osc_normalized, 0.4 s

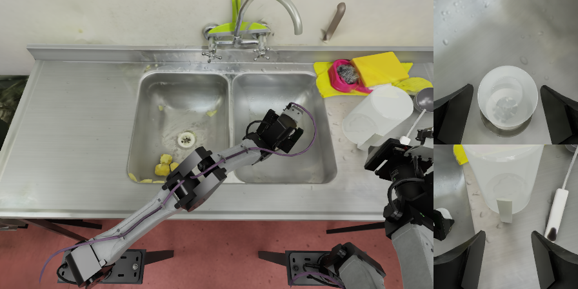R 277 -436 286, 90 -24 -36, -26 -97 -1, 58. L 448 -237 40, 65 -50 -57, -62 -79 -1, 86. Camera 51 -2 864, 39 0 -92, 1 -100 0

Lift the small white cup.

[0.000, 0.000, 0.000, 0.000, 0.000, 0.000, -0.34, 0.005, 0.009, 0.001, 0.000, 0.000, 0.000, -1.00]
